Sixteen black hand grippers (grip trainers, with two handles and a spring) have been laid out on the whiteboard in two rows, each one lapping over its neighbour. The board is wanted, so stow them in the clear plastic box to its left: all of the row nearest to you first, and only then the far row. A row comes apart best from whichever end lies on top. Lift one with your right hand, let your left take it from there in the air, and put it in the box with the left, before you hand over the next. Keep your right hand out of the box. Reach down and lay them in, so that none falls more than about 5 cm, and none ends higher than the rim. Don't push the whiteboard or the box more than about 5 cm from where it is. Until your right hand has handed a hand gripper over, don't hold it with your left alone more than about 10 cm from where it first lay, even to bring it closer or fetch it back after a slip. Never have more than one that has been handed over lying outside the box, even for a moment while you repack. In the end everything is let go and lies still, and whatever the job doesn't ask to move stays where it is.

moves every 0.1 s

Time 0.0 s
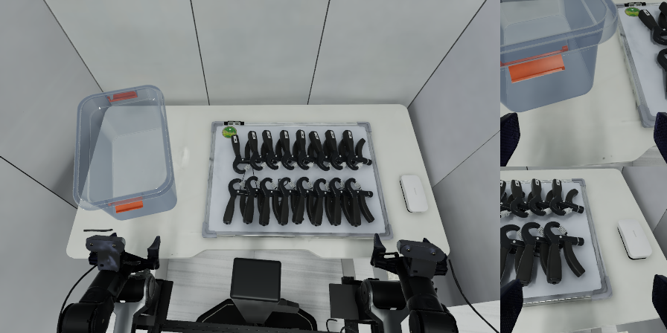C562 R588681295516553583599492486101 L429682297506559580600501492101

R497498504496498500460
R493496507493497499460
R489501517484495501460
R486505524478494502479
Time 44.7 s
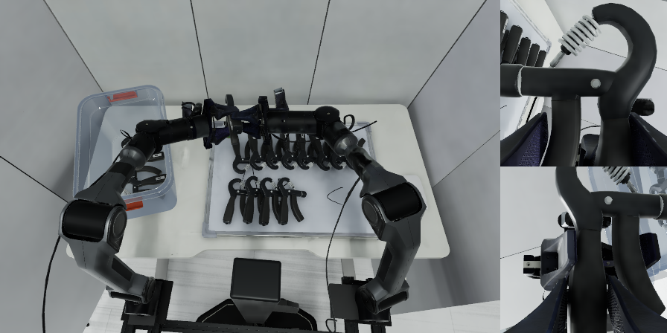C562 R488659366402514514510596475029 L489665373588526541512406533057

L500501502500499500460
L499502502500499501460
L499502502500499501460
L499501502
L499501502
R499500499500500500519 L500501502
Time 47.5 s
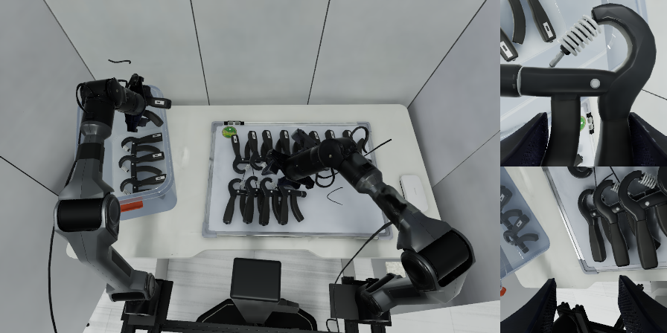C562 R514684335450585517578553466046 L423671388502586551512449585057

R538543469519502465500 L431528522496461521490
R536539471522499469500 L439534521496467519490
R529530479523495476500 L454550519493478513490
R522523484522493482500 L466562518490487509490
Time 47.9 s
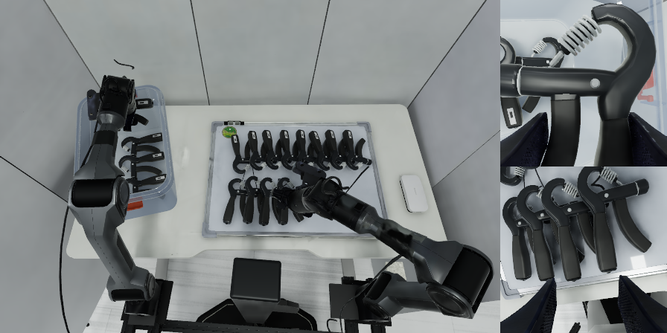C562 R526696323481593533594527477046 L406684394470587539492457590057

R514514491517493489500 L477574516488494503490
R508509494513494494500 L481580515487497500490
R502504499508496498500 L483577514489499498490
R499502501505498500500 L485573514491500498490
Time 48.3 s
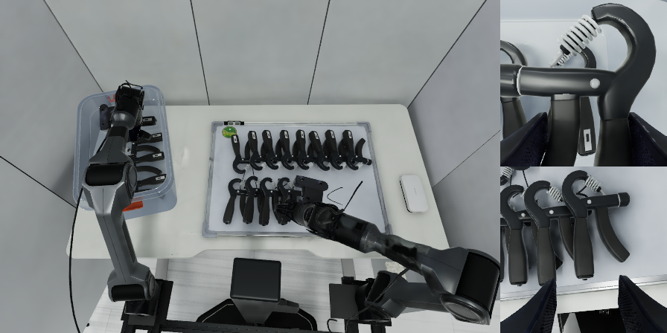C562 R529700320488590542597520485046 L401710396468592522488473596057

R497501502503498501500 L490560513495500498490
R497500502 L493550511498501498490
R498500502 L495535509
R498500502 L497525508
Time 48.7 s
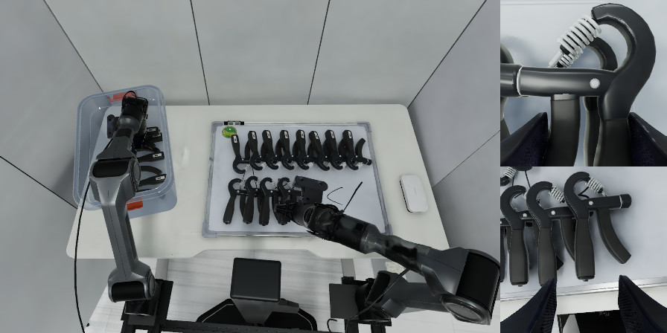C562 R529700321487589543597520487046 L399725398470594517488479597057

R498500501 L497517505
L498515503
L497511502
L497508502
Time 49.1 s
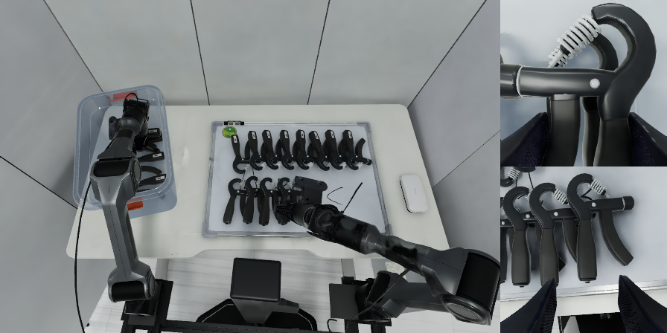C562 R529700321486589544597521488046 L399727399471594518489478597057

L497507501
L497507501
L497507501
L497506501
L497505501
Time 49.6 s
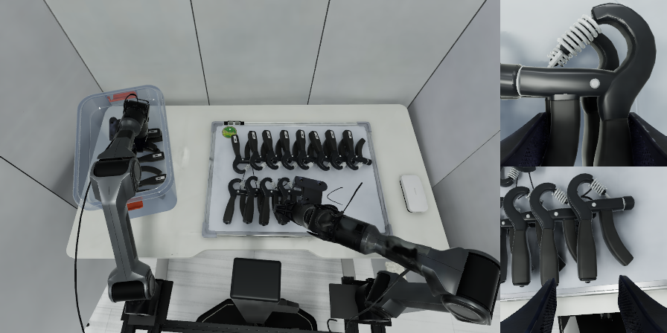C562 R529700321486589544597521488046 L399728399471594519488477597057

L497503501
L497502500
L498502500
L498502500
L498502500
L498502500
L499501500
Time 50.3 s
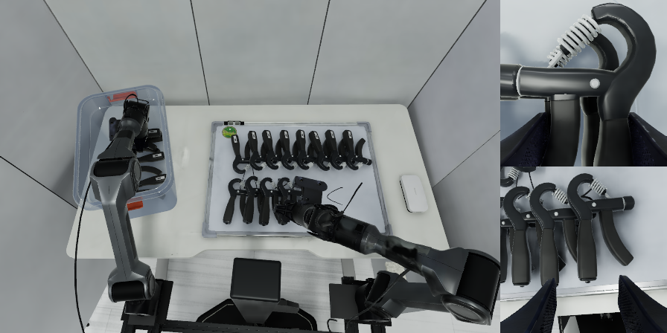C562 R529700321486589544597521488046 L399729399471594519488477597057

R499508502501500499500 L500500500500500500521
R497515503 L501499501500500500521
R493531507503500498500 L501498500500500500515
R489546509503499496500 L503497499
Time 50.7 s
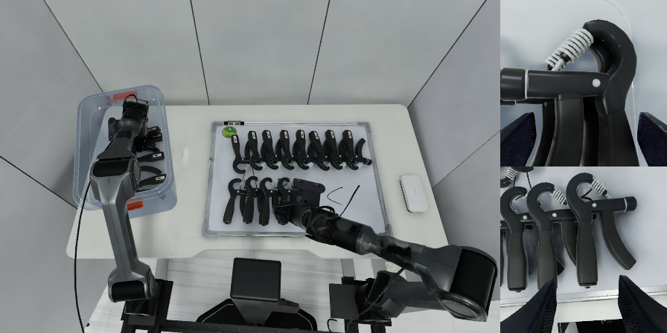C562 R528705322487588547597521488046 L398729399470593520488476596076

R487556510502498497500 L504494499
R487559510500498498500 L504491499
R489551510 L506481499
R492541511 L507471499500501499500
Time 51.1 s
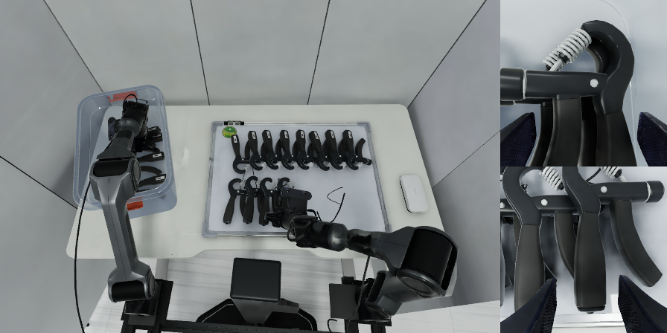C562 R524722325488587547598519491046 L398728400470593520488476596076

R496528510499499499500 L511455498502503500500
R499520508 L515443496503504500500
R501512504499500499460 L520433495505505499500
R502508502499501499460 L525428493506507499500
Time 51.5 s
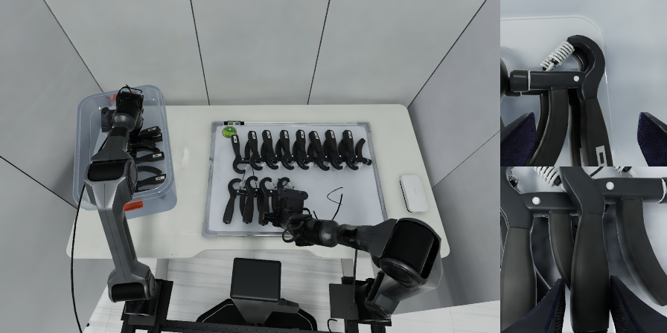C562 R523727327487587547598519492032 L398715400469592524491472596076

R501506501499501499469 L529425492507508499500
R500505501499500499472 L530424491508508500500
R501499501499500499472 L532428489508510498500
R501494501499500499472 L534432487507512495500
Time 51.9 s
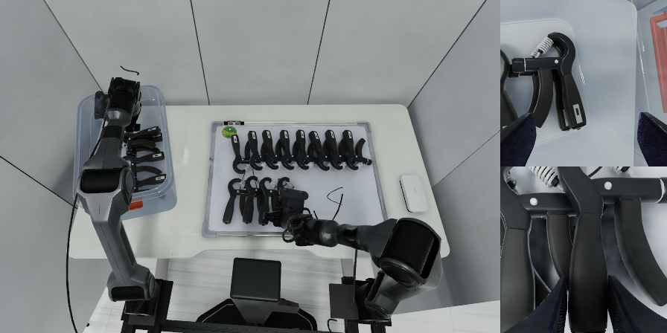C562 R523727327488587547598518492029 L405690398471589536500462592076

R502480501499502500490 L539441483506517491509
R502466502500503501490 L544449479505521487509
R497450508496508506490 L552458476504527482505
R493441512492511510490 L557466472503531479500
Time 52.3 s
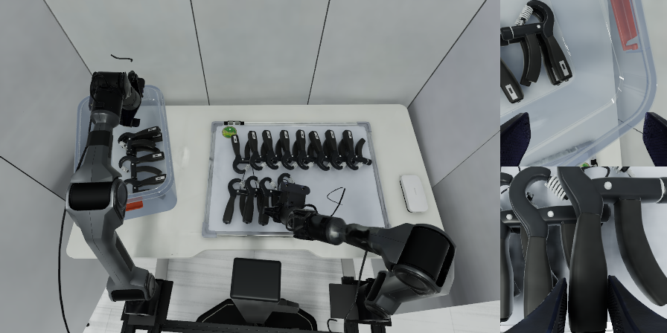C562 R522717328486588545597522487029 L417675393493588547515454588084

R482436520485514519490 L560471469505533477500
R474435524480514526490 L563472468508535476500
R465432530479510535490 L566473468511535475500
R458430532480506540490 L567472469514534474500
